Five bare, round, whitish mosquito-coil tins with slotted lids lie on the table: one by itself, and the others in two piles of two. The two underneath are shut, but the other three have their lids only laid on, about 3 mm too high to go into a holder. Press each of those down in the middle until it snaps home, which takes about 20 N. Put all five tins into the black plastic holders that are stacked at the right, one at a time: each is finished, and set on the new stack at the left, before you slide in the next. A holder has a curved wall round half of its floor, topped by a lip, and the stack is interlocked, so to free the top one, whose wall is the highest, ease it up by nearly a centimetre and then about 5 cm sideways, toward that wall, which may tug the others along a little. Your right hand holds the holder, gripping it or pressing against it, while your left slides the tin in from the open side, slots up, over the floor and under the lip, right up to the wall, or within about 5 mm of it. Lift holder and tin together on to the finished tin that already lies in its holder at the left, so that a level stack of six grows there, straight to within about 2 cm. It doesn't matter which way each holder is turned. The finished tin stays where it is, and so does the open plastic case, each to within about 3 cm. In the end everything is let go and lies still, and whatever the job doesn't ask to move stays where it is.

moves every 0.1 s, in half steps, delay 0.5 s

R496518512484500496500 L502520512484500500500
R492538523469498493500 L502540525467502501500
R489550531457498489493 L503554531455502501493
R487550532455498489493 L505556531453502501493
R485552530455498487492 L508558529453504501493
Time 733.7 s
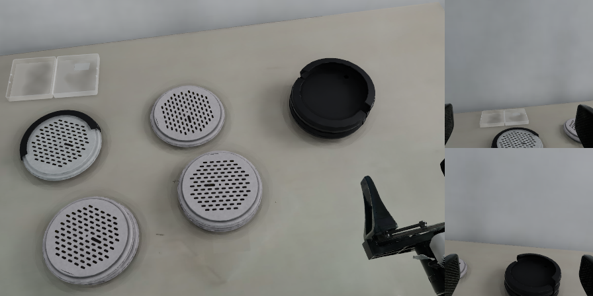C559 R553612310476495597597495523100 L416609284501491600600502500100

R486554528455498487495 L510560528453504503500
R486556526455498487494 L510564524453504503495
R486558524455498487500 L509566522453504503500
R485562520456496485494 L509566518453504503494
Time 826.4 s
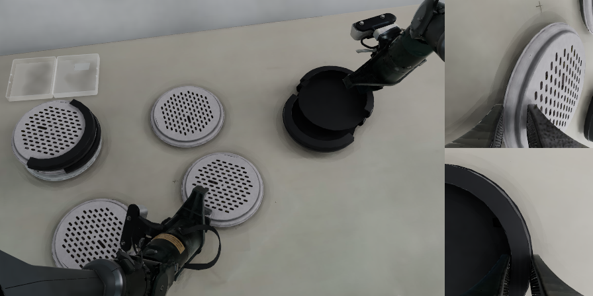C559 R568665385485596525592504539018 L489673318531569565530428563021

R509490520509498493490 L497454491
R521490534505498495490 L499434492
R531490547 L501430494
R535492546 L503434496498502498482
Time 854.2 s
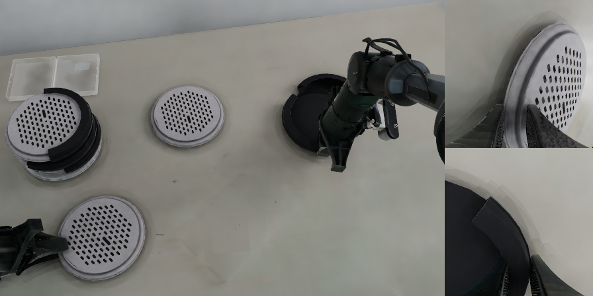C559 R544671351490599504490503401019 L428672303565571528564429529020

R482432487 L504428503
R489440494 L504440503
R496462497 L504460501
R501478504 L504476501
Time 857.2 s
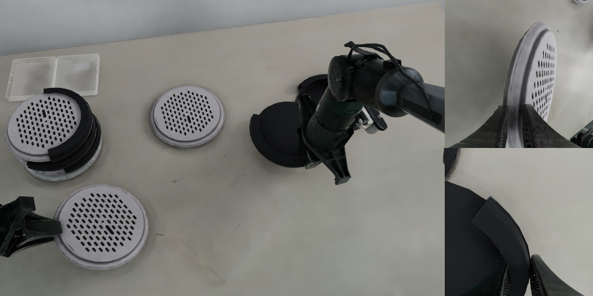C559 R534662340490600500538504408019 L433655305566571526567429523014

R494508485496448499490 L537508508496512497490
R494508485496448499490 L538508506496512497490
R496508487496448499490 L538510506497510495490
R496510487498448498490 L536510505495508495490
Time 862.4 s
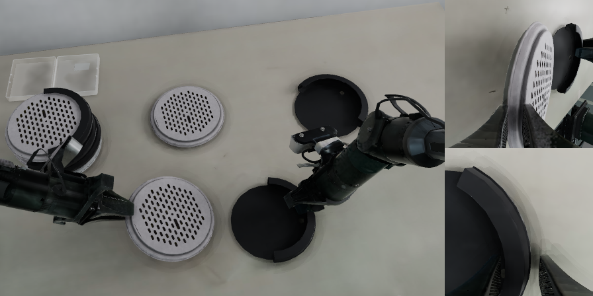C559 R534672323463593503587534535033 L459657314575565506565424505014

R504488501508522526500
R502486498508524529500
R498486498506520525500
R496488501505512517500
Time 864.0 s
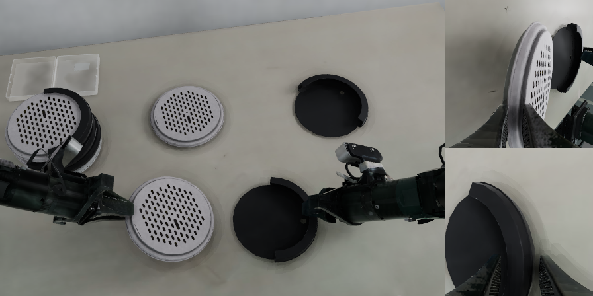C559 R535670321442578522581556516033 L459657314575565506565424505014

R498500498500502500500 L525502508500502500490
R498500498500506500500 L548502516500506500490
R498498498500508500500 L569502523500510500490
R498500498500508498500 L578502530500508500490
R500502498500508498500 L574504532500506500490
R500502498501508496500 L577504526
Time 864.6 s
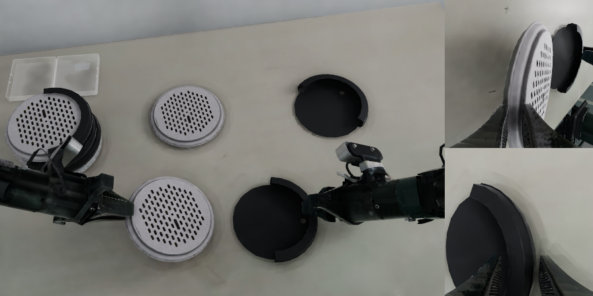C559 R535670321442578523581556516033 L459657314575565505565424504014

R502502498501508496500 L580504520
R502502498501506496500 L560504515502496498490
R502504498 L557506513
R502504500 L559510513502494498490
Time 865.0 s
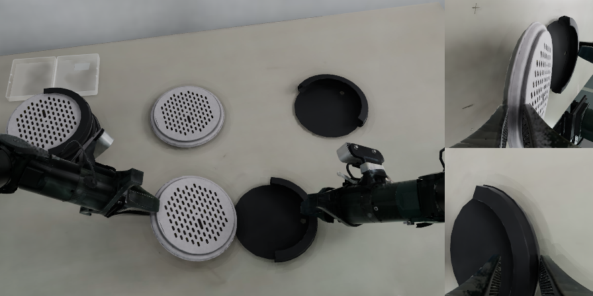C559 R534669320442577526581557512033 L472658316576565498565424499014

L542524517502492500507
L526538514502494500500
R502502500 L510546514502494500514
R500502500 L502556512504494503505
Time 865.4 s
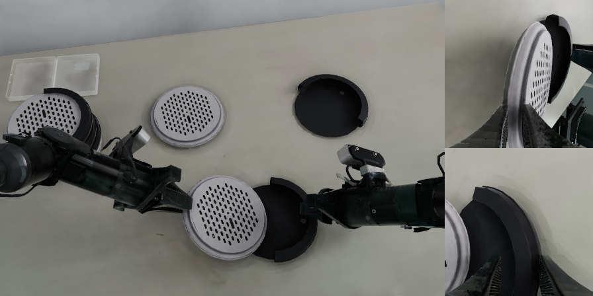C559 R534669320443577528582557508033 L485660317576565496565424497014

L486542512503494505514
L474520510504496503511
L483508507504496503507
R498500500 L495506507
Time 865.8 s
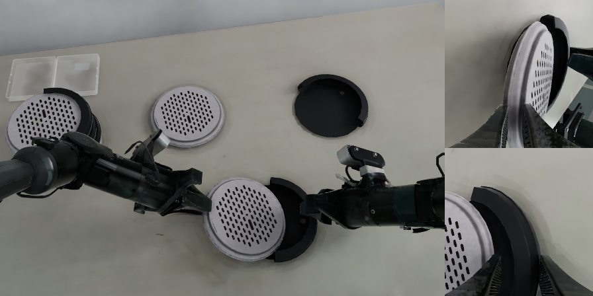C559 R534669320444578528582556509033 L490664317577564496564423499019

L518504503
L534504501
L548502503
R498500500 L552502506
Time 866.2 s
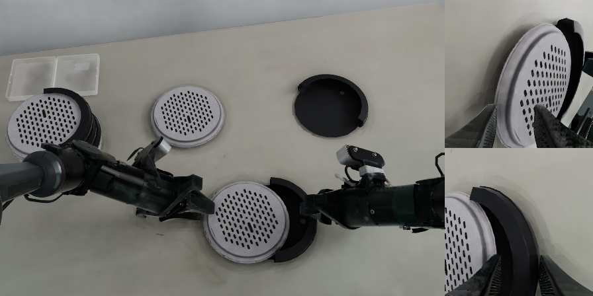C559 R534669320444578528583556509033 L489668318576565497565424498033

L543502507502494502500
L535504507502494502500
L527504508502494502500
R498500500 L521504509502494502500
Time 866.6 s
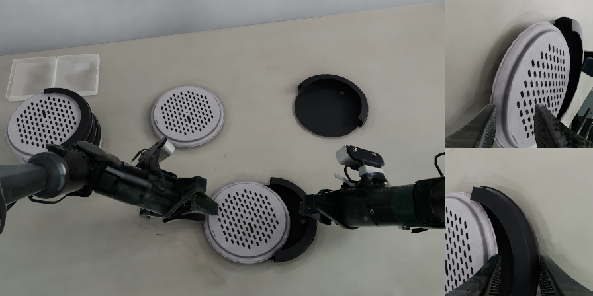C559 R534669320444578528583556509033 L494668317576565496565424497033

R498506500 L513504510500494500500
R500512500 L504506511502494500500
R502518498 L494500511502494502500
R503520496 L486494510502494502500
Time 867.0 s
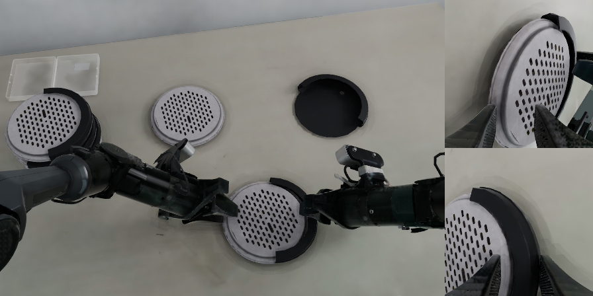C559 R534669320445578528583556509033 L500668317576565496565424497033

R503516496 L478486511502494502500
R501510496 L472478508
R500506498496500501467 L469466507
R500506498496500501467 L467458507
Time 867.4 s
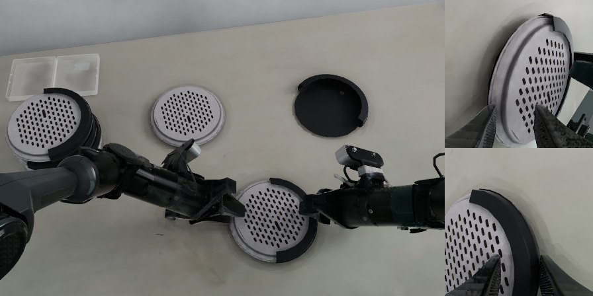C559 R534670321445578529583555509033 L502668317576564496564424498033

R505494497496502499478 L467452505
R504476499496502499479 L465450503
R504458499498500500479 L465450503
R501442504 L465452503
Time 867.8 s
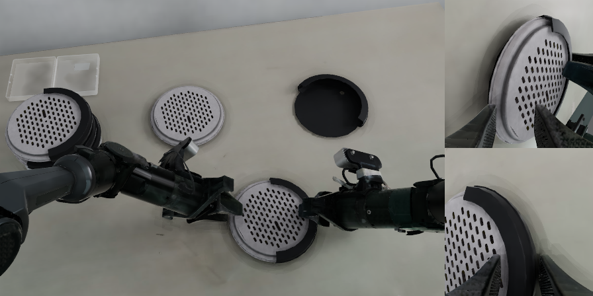C559 R534671321444577529582556510022 L500665317576565497565424499033

R499454508 L473468502
R497470508 L482482501
R497482508 L488492502
R497484510 L490496502
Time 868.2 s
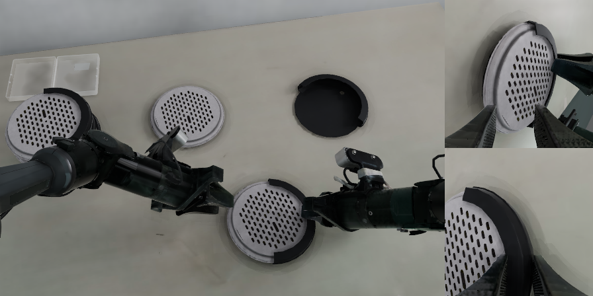C559 R534669319445579527583555508022 L496658318576565497565424499033

R496484512 L490496502
R496486512 L491496505
R497488508 L493496505
R497494504 L495498503
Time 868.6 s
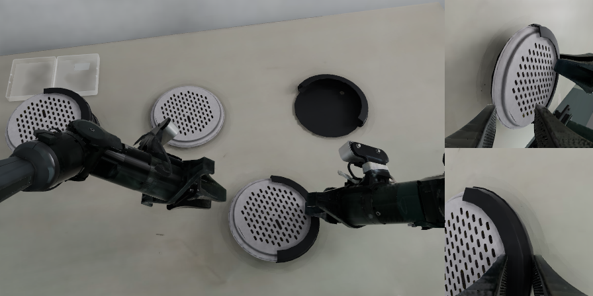C559 R535665319445579527583555508022 L494654318576565497565424499033

R500496502 L498500502
hold
L499502504
L499502504
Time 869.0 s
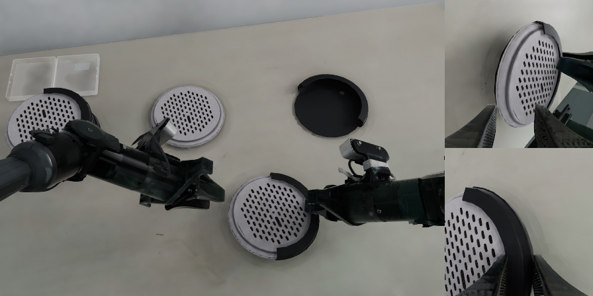C559 R534664320444578528583556509022 L493653318576565498565424499033

hold
hold
hold
hold
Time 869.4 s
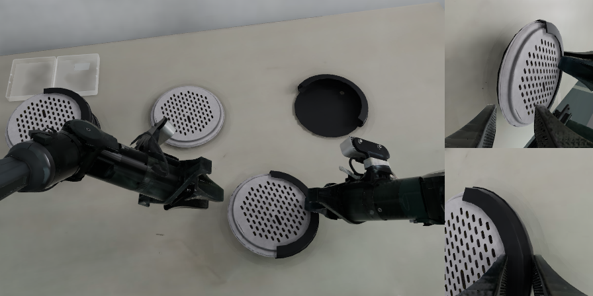C559 R534663320444578528582556509022 L493653317576565498565424499033

hold
L483504479502506510500
L466508456507514521500
L448510441509518532500
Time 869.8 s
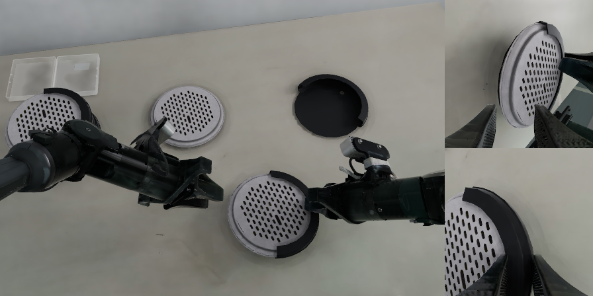C559 R534663320444578528582556509022 L493653318576565498565424499033

L441512434509520536500
L457510451506514527500
R477484507500502500490 L455512453508516528500
R455468515500504500490 L445510451512518530500
R461472514 L457508461510514524500
R457470516500506498490 L458506467510514524500
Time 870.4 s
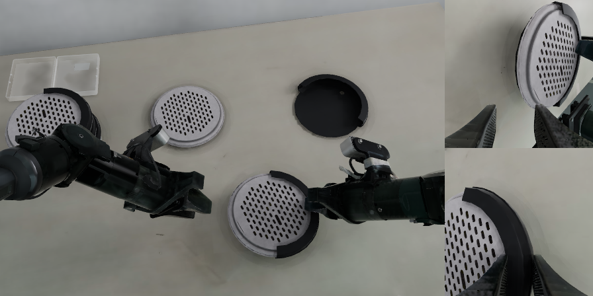C559 R534663320444578528582556509022 L485654311566575496575434490033

R451464517500506498490 L454506469510514524500
R448462520500508498490 L454506471512514524500
R446458522500508498490 L448506472514514526500
R441454525503508496490 L444506471516514529500
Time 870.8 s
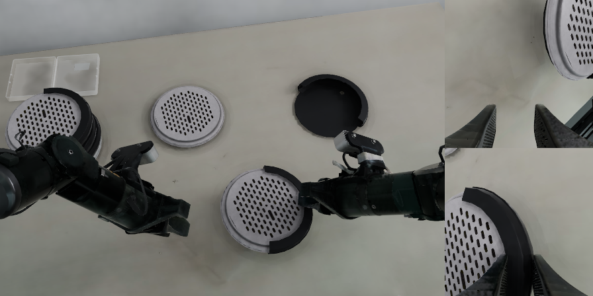C559 R528659322443577528582557508022 L476655303552585495583448478033

R450460523503508496490 L451504476512512524500
R448460524502508498490 L446504480514514524500
R443458528504508499490 L442502481518516527500
R452464525504508499490 L450502484515514523500
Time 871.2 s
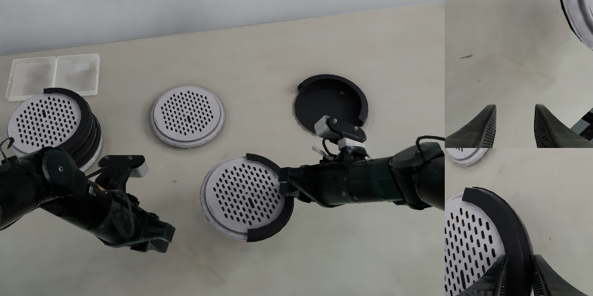C559 R521653324444578529582557506022 L469655298542591496586459469033

R445472528504510499490 L451500486515512523500
R437478531502508498490 L451500488517512523500
R432480532504508499490 L453500491517512523500
R428484535504510501490 L458500494515512521500
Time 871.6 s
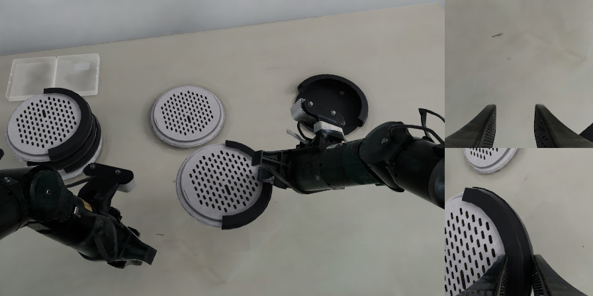C559 R511646327445578529583556504022 L459655295528596501588475459033

R421490538506510501490 L466500495514510516500
R415494540506510501490 L468500495512510514500
R441496531506508501490 L480500497509506509500
R439494531506508501490 L486500500507506507500
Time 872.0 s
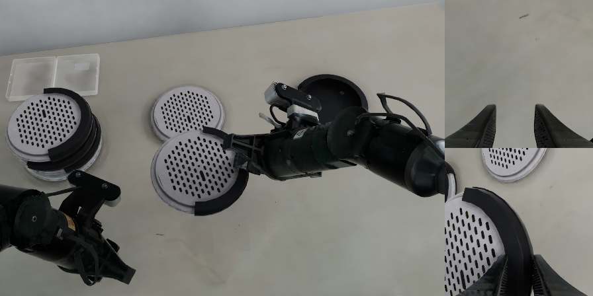C559 R501642330447579530583555501022 L451655292516598508587490451033

R428494533508508503490 L488498500507504507500
R413494537508508503490 L486498500507506507500
R433494528508506503490 L490500498505504505500
R431492528506506503490
